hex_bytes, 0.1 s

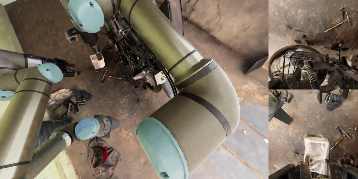R -232 413 358, -10 99 -5, -51 -1 86, 32. L -401 474 314, 42 83 37, -68 2 73, 70. Camera 1220, -5 94 33, 100 5 0

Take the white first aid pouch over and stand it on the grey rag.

800800800800800800FE76DB7677A784F7E3883334
